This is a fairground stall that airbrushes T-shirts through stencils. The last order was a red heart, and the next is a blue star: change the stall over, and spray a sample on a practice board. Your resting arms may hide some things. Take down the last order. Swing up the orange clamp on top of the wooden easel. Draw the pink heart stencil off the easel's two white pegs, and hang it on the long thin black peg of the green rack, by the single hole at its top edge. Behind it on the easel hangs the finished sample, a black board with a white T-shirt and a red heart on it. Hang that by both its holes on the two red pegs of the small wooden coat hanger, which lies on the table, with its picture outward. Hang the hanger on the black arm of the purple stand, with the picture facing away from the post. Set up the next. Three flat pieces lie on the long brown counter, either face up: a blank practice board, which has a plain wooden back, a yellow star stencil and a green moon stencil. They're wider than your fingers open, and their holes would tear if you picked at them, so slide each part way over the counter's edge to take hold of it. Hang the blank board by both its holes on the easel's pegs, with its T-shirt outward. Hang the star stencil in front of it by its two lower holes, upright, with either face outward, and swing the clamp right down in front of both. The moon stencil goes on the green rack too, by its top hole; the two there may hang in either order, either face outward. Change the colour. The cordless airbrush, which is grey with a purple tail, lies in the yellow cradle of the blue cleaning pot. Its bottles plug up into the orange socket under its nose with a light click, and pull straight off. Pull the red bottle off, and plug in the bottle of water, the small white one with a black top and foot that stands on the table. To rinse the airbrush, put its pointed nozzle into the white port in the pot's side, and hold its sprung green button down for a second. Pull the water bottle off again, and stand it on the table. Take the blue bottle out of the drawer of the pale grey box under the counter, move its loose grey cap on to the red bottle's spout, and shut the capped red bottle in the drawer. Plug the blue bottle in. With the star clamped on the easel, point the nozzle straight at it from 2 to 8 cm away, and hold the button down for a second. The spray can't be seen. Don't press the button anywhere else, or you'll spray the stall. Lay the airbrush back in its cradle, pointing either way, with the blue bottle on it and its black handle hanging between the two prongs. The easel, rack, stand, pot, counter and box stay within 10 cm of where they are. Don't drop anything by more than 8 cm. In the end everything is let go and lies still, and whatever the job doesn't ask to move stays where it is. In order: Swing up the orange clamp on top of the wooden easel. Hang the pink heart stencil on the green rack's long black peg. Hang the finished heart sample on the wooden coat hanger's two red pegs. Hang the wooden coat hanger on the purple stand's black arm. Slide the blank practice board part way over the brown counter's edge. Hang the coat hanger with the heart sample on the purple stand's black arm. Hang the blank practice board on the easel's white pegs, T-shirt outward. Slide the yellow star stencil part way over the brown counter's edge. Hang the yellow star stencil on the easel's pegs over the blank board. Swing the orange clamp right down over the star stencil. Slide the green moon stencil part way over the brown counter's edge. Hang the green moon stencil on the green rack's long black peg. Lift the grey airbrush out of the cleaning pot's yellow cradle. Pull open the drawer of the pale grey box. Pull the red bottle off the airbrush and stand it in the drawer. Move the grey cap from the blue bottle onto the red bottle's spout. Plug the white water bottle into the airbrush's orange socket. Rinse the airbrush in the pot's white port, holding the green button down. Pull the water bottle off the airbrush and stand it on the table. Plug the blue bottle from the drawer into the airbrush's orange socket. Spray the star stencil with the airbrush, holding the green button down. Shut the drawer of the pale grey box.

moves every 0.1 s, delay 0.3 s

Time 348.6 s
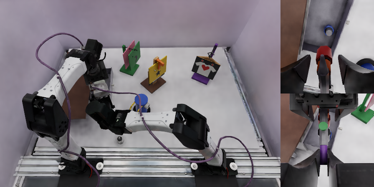C557 R449666356467525591594499535013 L445670378486590541593499536051

L500506503501500500472
L500509504501500500472
R500498500 L499509505
R499496501 L499510505
R500496501 L499505508502499500490
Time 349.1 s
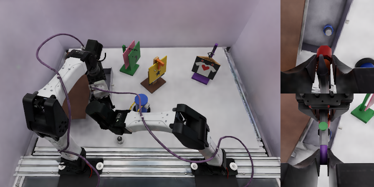C557 R449666356467526591594498535013 L445671378486590541594498535030

R500496501 L500500511503499500490
R501498500 L498498511501500500490
L495498509499500500490
L494497513
L495493516
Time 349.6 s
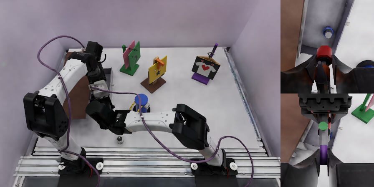C557 R449666356466525591594499535013 L445673379487590542594498535030

L495491518
L495491518
L494493517
L495494515
L496495512
